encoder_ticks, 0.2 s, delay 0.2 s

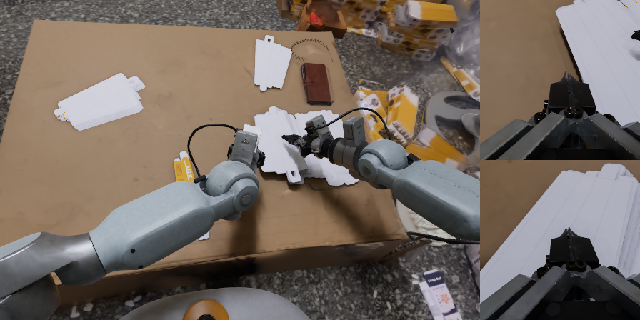R joints -29 31 -33 79 63 -8 -14, 556 -266 65, 62 47 -63, 51 -85 -14, 0. L joints 25 -80 42 -82 -66 22 -46, 527 -158 79, 66 -34 -67, -39 -92 8, 0. Camera 121 35 804, 44 -19 -88, -13 -98 15
1719,2404,1675,2950,2768,1956,1892,0,2336,1134,2529,1115,1295,2293,1521,0

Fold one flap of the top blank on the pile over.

1703,2413,1697,2930,2753,1956,1875,0,2307,1124,2563,1179,1304,2269,1587,0
